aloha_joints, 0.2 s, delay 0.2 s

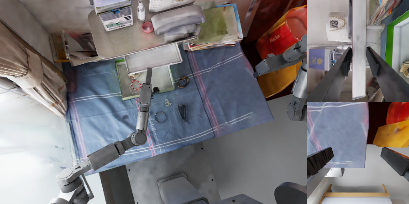R joints 121 -60 -71 -103 9 140 -9, 415 -528 201, 0 -1 -100, 3 -100 1, 96. L joints 58 89 -13 -54 70 55 -21, 553 -16 219, 92 -40 0, 0 0 -100, 27. Camera 225 65 1198, 19 -6 -98, -27 -96 0
[1.013, 1.557, -0.229, -0.941, 1.217, 0.958, -0.368, 0.29, 2.112, -1.056, -1.242, -1.796, 0.160, 2.451, -0.156, 1.00]

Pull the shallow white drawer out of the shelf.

[1.042, 1.556, -0.228, -0.978, 1.225, 0.988, -0.339, 0.22, 2.112, -1.056, -1.242, -1.796, 0.160, 2.451, -0.156, 1.00]
